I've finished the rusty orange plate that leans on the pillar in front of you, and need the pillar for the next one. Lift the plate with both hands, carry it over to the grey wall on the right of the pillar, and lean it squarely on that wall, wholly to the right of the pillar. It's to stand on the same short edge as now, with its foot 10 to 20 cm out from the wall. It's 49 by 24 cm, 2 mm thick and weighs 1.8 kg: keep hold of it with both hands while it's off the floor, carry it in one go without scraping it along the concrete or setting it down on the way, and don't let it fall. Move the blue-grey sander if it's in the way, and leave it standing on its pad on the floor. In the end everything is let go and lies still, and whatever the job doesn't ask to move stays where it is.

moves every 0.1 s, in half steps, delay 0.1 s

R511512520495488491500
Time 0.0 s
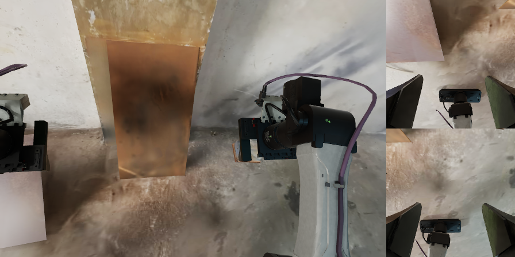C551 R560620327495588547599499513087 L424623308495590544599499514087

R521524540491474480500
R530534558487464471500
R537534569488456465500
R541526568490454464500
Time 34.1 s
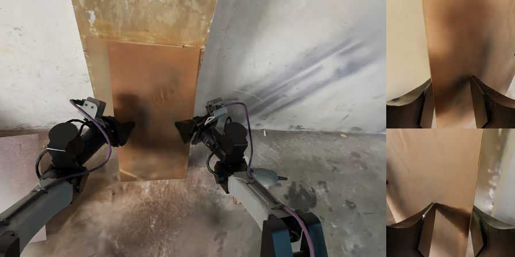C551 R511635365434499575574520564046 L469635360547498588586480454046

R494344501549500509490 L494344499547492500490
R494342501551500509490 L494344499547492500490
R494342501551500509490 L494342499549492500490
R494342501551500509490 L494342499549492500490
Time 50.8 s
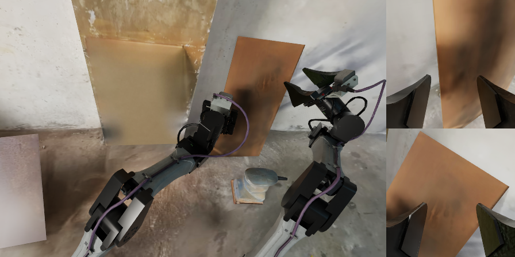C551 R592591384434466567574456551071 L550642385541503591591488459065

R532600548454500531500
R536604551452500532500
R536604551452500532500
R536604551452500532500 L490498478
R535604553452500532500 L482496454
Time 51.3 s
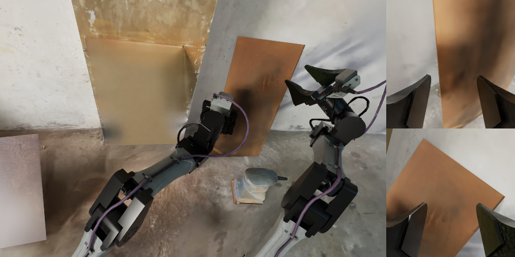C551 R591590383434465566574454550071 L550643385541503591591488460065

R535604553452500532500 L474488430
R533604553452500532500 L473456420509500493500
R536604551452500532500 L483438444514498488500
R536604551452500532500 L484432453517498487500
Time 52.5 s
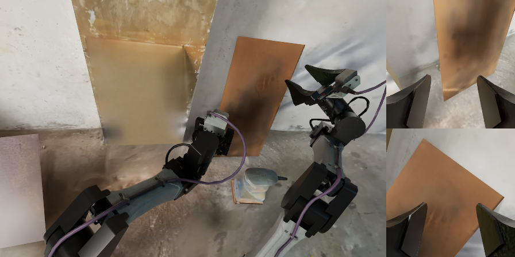C551 R591590383434465566574454549071 L543640362542507591591489459065

R536604551449500534500 L491470482508498491500
R536604551449498534500 L491474484507498493500
R536604551449498534500 L493474484507498493500
R536604551449498534500 L496472489507498493500
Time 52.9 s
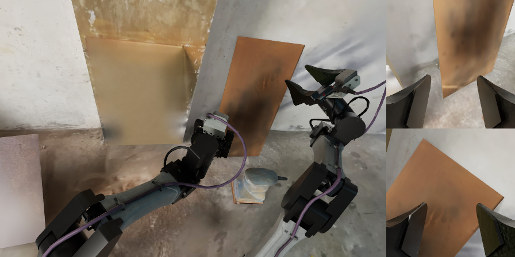C551 R591590383434465566574454549071 L542639359542507591591490459065

R533604553449498534500 L497474493507498493500
R533604553449498534500 L496476497507498493500
R534604551452498532500 L496480499507498493500
R534604551452500532500 L496482499507498493500
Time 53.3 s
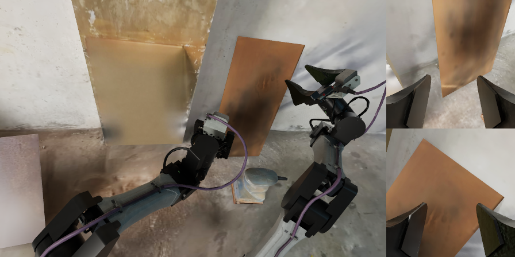C551 R591590383434465566574454549071 L542638358542506591591489459065

R534602551452498532500 L496482499507498493500
R534604551450498532500 L496480499507498493500
R534602551452498532500 L498478500507498493500
R534602551452498532500 L498478500507498493500
R534602551452498532500 L498478500507498493500
R534602551452498532500 L498478500507498493500
R534602551452498532500 L498478500507498493500
R530594548452498532500 L498480500505500493500
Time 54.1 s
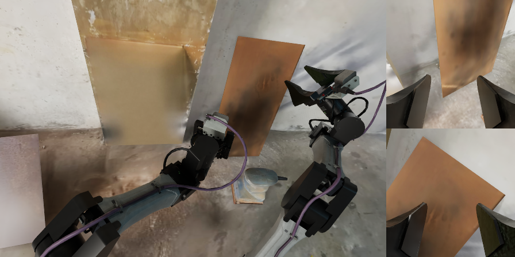C551 R592592384434466567574456550071 L542637358541506591591489460065

R524574537459498527500 L498484500505500495500
R514544523468500521500 L498486500505500495500
R509526516475500516500 L498486500505500495500
R508524514477500514500 L498488500505500495500
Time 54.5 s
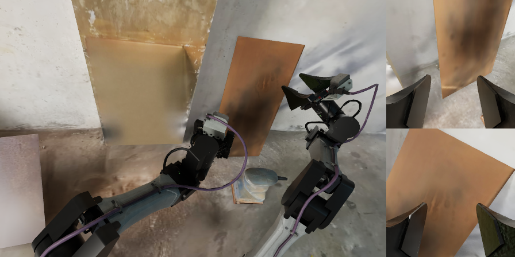C551 R595601388436468570577467555071 L542637358541505591591489460065

R508518512480500513500 L498488500505500495500
R508516512480500513500 L498488500505500497500
R506516511480500513500 L498486500
R506516511482500511500 L498486500
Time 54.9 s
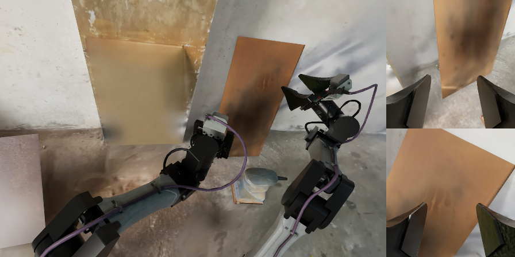C551 R595601388437468571577468555071 L541637358541505591591489460065

R507516509482500511500 L498486500505500495500
R507516509482500511500 L498486500
R507516509482500511500 L498486500
R507516509482500511500 L498486500
R507514509482500511500 L498488500
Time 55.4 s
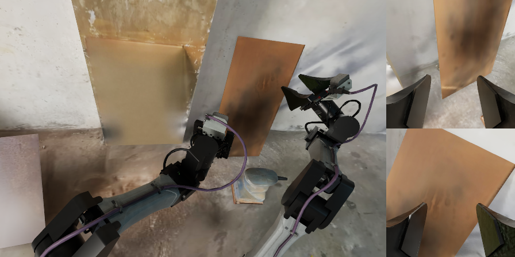C551 R595601388437469571577468555071 L541637358541504591591489460065

R507514509482500511500 L498488502
R505510507486500510500 L500490502
R503506507488500508500 L500494502
R503506505489500506500 L500496502
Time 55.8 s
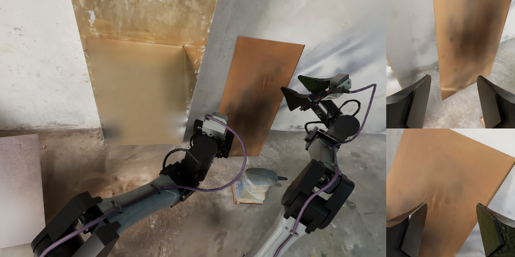C551 R595602389437469572578471556071 L541636358541503591591488459065

R503504505489500506500 L500496502
R503506505489500506500 L500496502
R501504504489500506500
R501504504489500506500 L500496502
R501504504489500506500
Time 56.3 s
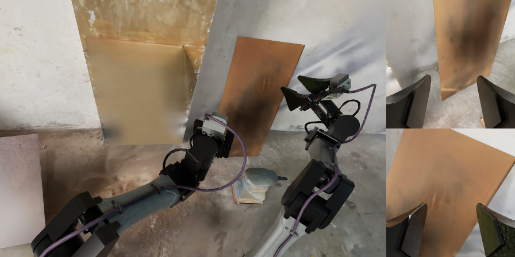C551 R595603389437469572578472556071 L541636358541502591591488459065

R503502505491500507500
R504502503491500505500
R502502502491500505500
R501502504491500505500
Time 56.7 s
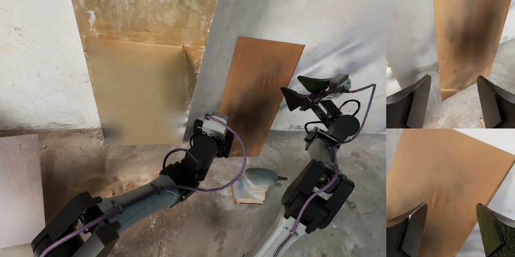C551 R595603389438470572578472556071 L541635358541502591591488459065

R501502504491500505500
R502502502491500505500
R504502503491500505500
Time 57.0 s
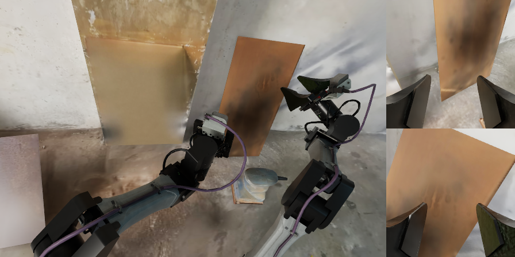C551 R595603389438470572578472556071 L541635358541502591591488459065

done
